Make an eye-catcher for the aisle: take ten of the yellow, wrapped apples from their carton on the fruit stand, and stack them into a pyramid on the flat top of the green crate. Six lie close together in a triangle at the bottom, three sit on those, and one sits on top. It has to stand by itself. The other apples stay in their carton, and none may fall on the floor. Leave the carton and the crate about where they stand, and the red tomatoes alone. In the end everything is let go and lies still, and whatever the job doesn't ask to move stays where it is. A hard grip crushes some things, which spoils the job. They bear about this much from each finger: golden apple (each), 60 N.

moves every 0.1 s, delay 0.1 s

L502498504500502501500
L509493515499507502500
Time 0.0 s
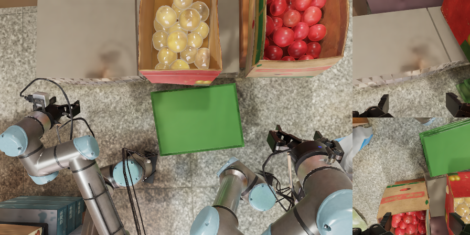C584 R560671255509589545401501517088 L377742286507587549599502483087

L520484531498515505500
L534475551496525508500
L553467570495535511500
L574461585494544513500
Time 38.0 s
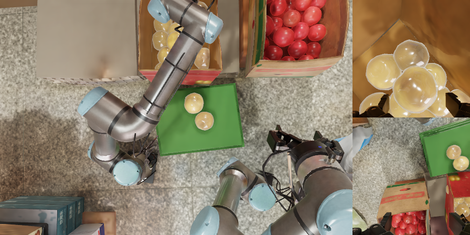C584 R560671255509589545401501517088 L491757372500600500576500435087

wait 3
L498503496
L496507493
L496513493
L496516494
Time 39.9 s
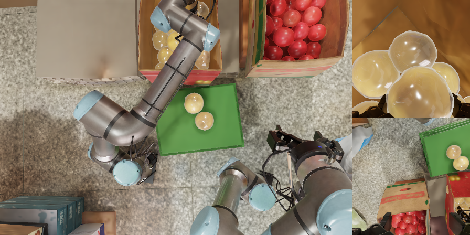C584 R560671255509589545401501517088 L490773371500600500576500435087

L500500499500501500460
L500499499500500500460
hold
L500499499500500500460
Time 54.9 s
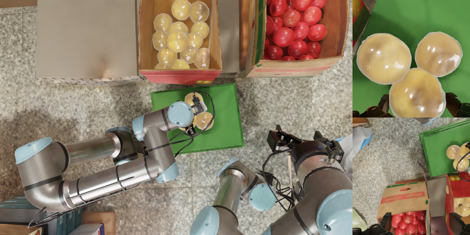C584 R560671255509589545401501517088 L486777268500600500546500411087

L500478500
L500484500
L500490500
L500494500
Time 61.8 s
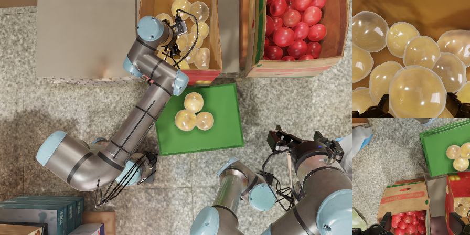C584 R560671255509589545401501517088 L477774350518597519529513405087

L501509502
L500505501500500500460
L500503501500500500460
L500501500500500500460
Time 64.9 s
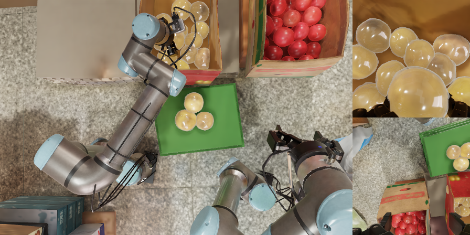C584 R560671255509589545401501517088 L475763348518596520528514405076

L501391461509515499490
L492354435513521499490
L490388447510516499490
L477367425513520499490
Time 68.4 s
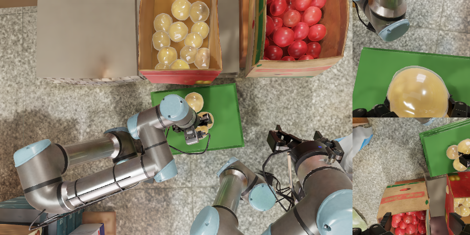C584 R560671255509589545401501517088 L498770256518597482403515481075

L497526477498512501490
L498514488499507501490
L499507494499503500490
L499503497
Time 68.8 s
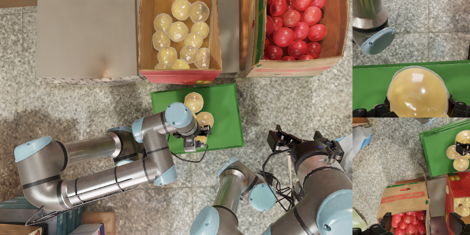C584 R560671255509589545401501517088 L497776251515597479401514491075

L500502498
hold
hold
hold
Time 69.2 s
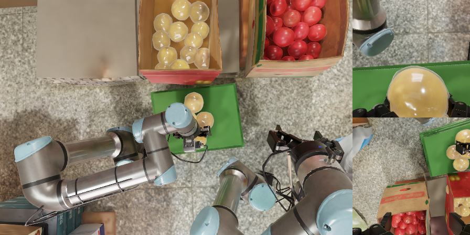C584 R560671255509589545401501517088 L497776250516596479401514491075

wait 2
L500505501
L500511501
L500517501
L499519501
L499519501
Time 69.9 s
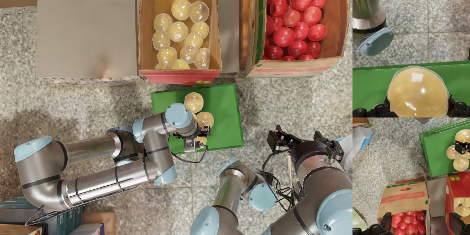C584 R560671255509589545401501517088 L497779250516596479401514491075

L499518501
L500514503
L500510506
L500506505
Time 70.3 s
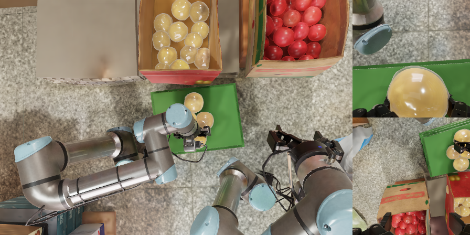C584 R560671255509589545401501517088 L497782251516596479401514491075

L500504504
L500502503500500501514
L500502502500500500512
L500501501500500500512
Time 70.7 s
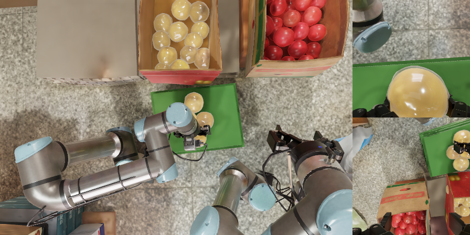C584 R560671255509589545401501517088 L497783252516596479401514491075

L500501501500500500512
L499497501500500500511
L498492502
L497487503
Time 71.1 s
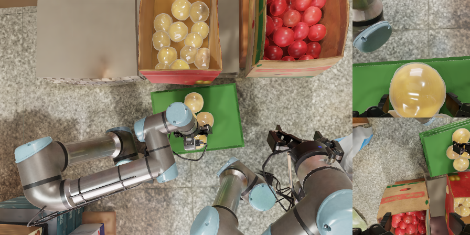C584 R560671255509589545401501517088 L497783252516596479401514491087

L497481504
L497478505
L497481504
L497480504
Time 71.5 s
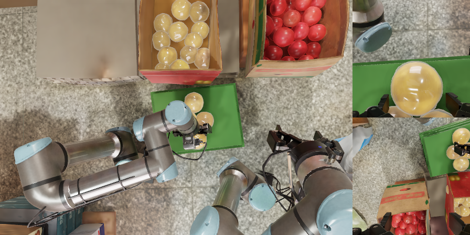C584 R560671255509589545401501517088 L496779253516596479401514491087

L497479504
L496478504
L496476505
L497481503
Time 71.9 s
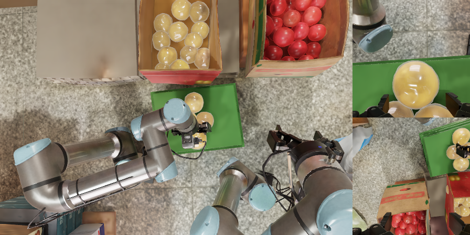C584 R560671255509589545401501517088 L495774254516596479401514491087

L498486502
L499492501
L499495501
L500497500
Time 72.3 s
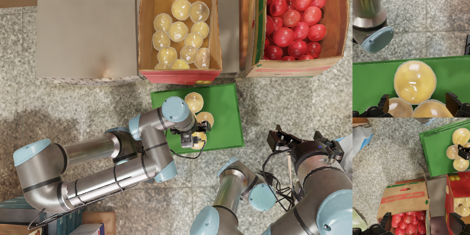C584 R560671255509589545401501517088 L495771255516596479401514491087

hold
hold
hold
hold
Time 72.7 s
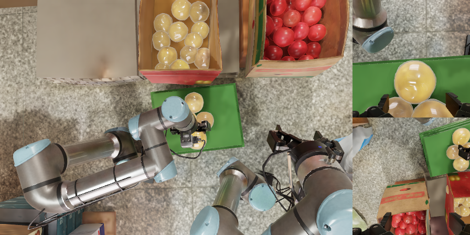C584 R560671255509589545401501517088 L495771255516596479401514491087

hold
L503495507501498500500
L511479525504493498500
L520455553508484495500
L527428585512474492500
L523436576511477493500
L521418598514471491500
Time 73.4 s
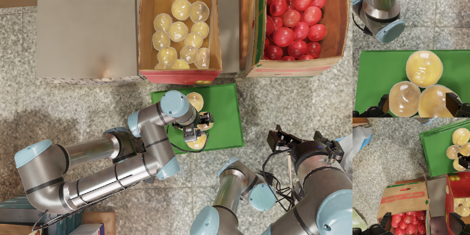C584 R560671255509589545401501517088 L500759267522597488404519478087

L515405615516466490500
L509421595513472492500
L502411608515468490500
L498435579511476493500
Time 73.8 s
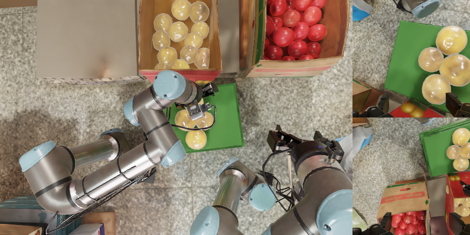C584 R560671255509589545401501517088 L504739291530595505414530459087

L492429586512474492500
L487431583511474492500
L486440573510478493500
L488456553507484495500
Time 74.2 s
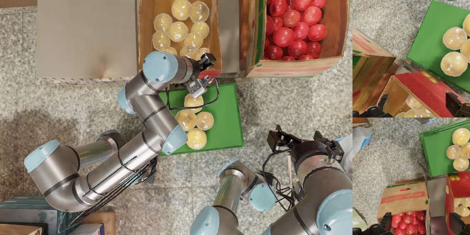C584 R560671255509589545401501517088 L502723311534592521426540445087

L491473534504490497500
L495486519502494499500
L497493510501497499500
L498498505
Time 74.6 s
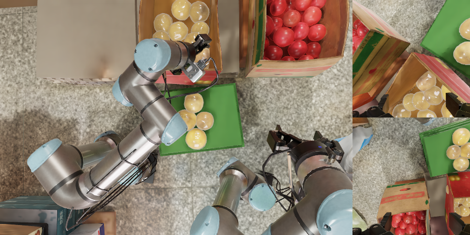C584 R560671255509589545401501517088 L501716319534590527432544441087

L499499503
hold
hold
hold
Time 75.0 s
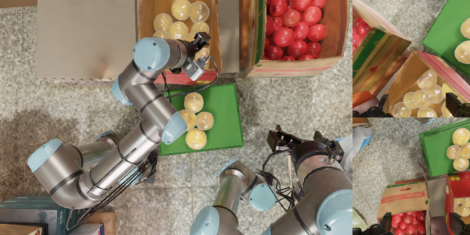C584 R560671255509589545401501517088 L500716319534590527433544440087

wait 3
L499511510498498503500
L495539538493493508500
L484579575486486515500
L484573570487487514500
L467606595481482519500
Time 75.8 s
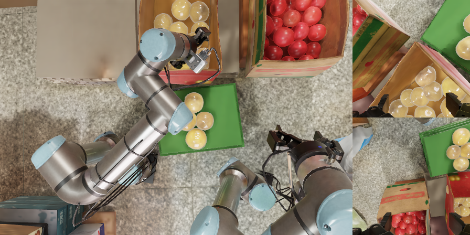C584 R560671255509589545401501517088 L499726330526594524434535433087

L471583573485486514500
L454608586481483517500
L462584564485487512500
L451596567483485513500
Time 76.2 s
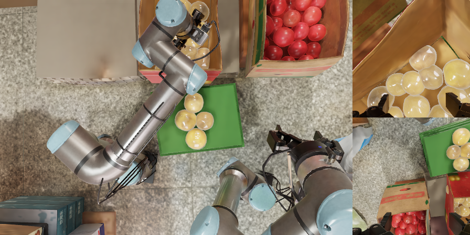C584 R560671255509589545401501517088 L491749350510599513440516421087

L454585556485487511500
L464565540488490508500
L475543526492494506500
L485524514495496503500
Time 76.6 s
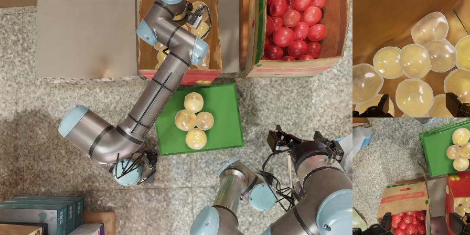C584 R560671255509589545401501517088 L482767362501600502448502415087

L492512507498498502500
L496506503
L498503501
hold
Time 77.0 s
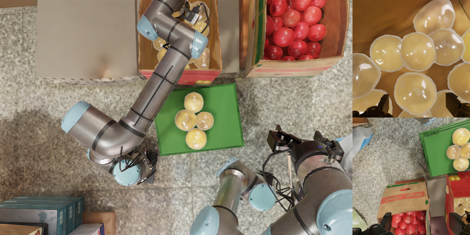C584 R560671255509589545401501517088 L480770364500600500449500414087

hold
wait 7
L501504500
L500510500
L500516500
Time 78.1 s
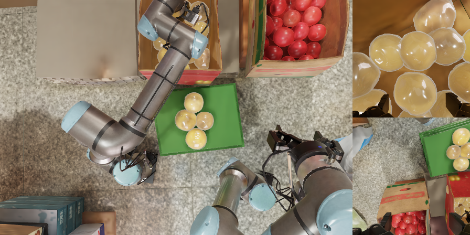C584 R560671255509589545401501517088 L480771364500600500449500414087

L500521499
L500520499
L500521499
L500521499
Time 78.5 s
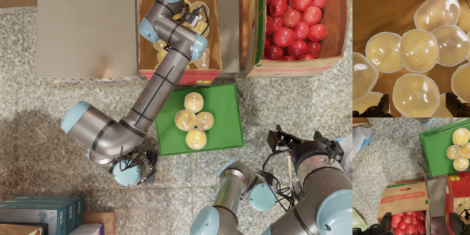C584 R560671255509589545401501517088 L480776363500600500449500414087

L500523500
L500524500
L500521500
L500519500
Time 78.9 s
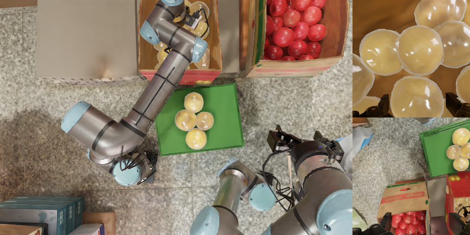C584 R560671255509589545401501517088 L480781363500600500449500414087

L500518500
L500514500
L500510500
L500507500499500500460
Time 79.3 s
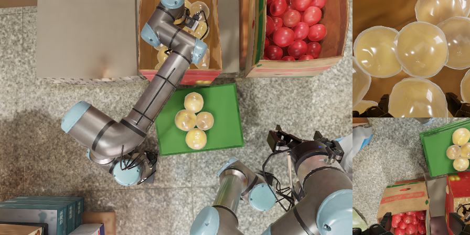C584 R560671255509589545401501517088 L480784363500600501449500414087

L500504500499500500460
L500503500499500500460
hold
L500500500500500500460
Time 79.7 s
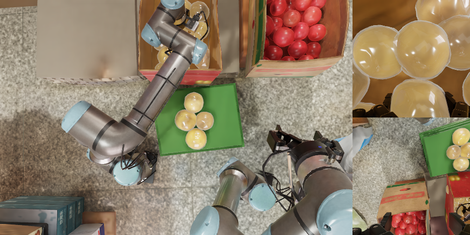C584 R560671255509589545401501517088 L480785363500600500449500414077

L500500500500500500460
L500494500500500500460
L500488500
L500482500
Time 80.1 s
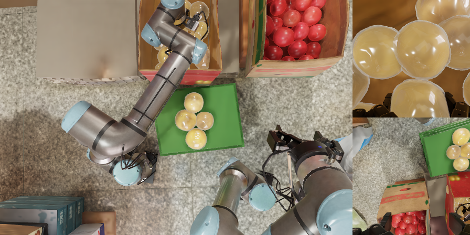C584 R560671255509589545401501517088 L480785363500600500449500414077

L500476500
L500473500
L500472500
L500471500
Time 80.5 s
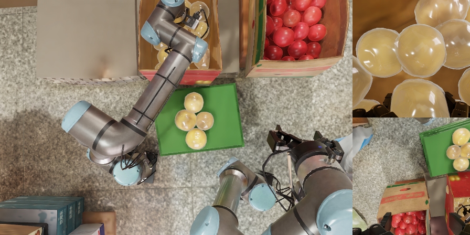C584 R560671255509589545401501517088 L480781363500600499449499414077

L500470500
L500475500
L500481500
L499487500
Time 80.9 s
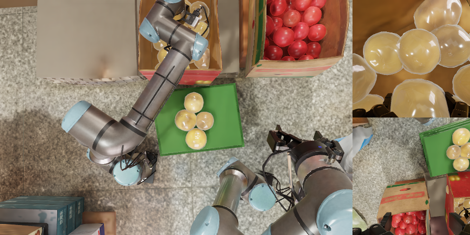C584 R560671255509589545401501517088 L480776363500600499449499414077

L499491500
L499493500
L499494500
L500496500
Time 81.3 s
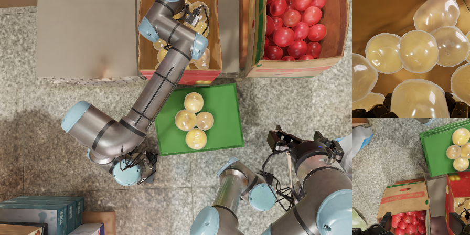C584 R560671255509589545401501517088 L480774363500600500449500414077

L500498500
hold
hold
hold
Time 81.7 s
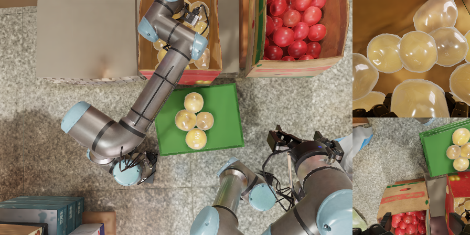C584 R560671255509589545401501517088 L480773363500600500449500414077

hold
L506491495501500499490
L521465480505499496490
L539427456510497492490
L555388427515496486490
L547401434513496487490
L548382413515495483490
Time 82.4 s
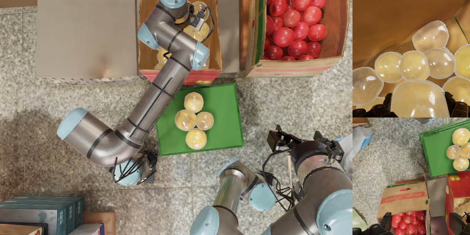C584 R560671255509589545401501517088 L489755352507599509451511413077

L533413433510497487490
L531398415511496482490
L520424434508497486490
L516414420508497483490
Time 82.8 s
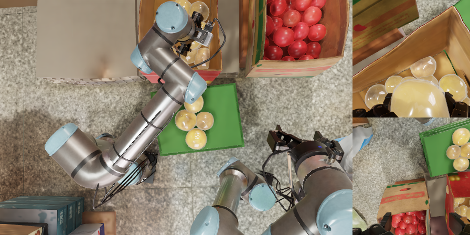C584 R560671255509589545401501517088 L498731334520596519457526414077

L510415418507497482490
L506426426506498484490
L503447445504499488490
L500468466502499492490
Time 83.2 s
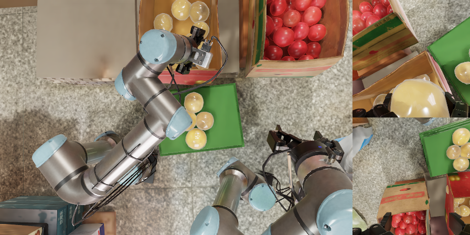C584 R560671255509589545401501517088 L500712316532591525463536415077

L500484482501500496490
L500493491
L500497496
L501499498
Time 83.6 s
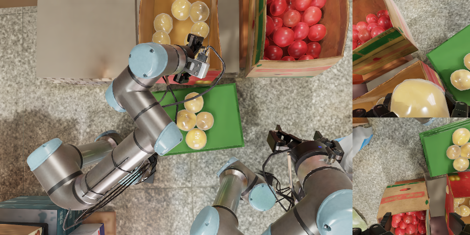C584 R560671255509589545401501517088 L500708312535590526464539415077

hold
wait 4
L507511494498500501490
L525536474493500504490
L547574444487501508490
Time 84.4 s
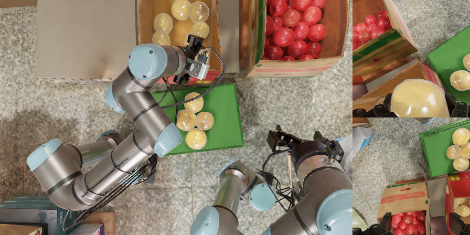C584 R560671255509589545401501517088 L501709311535590525464538415077

L563613409482502513490
L553598418485501512490
L537574436489501509490
L532590419489501513490
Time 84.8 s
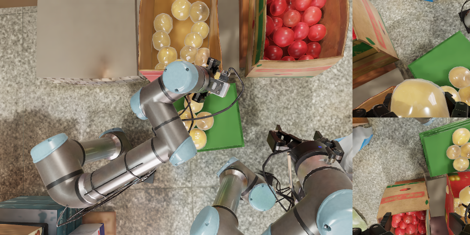C584 R560671255509589545401501517088 L515732293527596512460523411077

L526610397488501518490
L520596410490501516490
L512573431493500513490
L503578425495500514490
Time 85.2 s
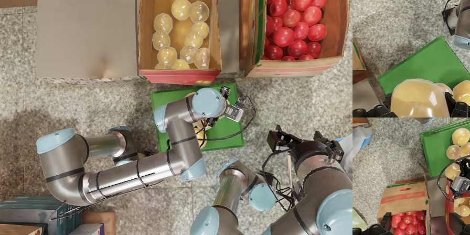C584 R560671255509589545401501517088 L521754272515599504457510410077

L496580423496500515490
L493575428497500514490
L492557446498500511490
L493536466499500507490
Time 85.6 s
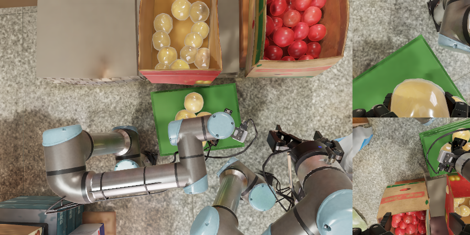C584 R560671255509589545401501517088 L520771255503600500457502410077

L495519482500500504490
L497509492
L499504496
hold
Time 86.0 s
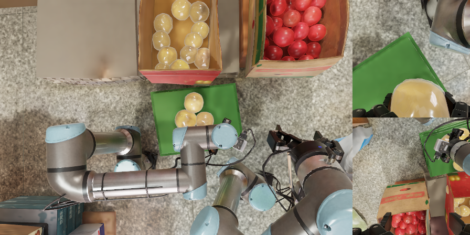C584 R560671255509589545401501517088 L519776251500600500457500410077

hold
L500498502
L500498502
L500498502
L500498502
L500498501
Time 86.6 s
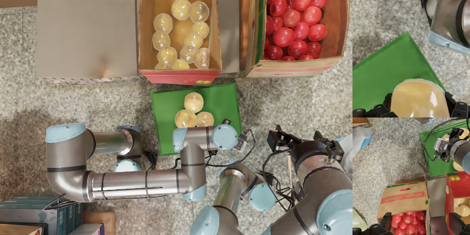C584 R560671255509589545401501517088 L519776251500600500457500410077

hold
hold
hold
hold
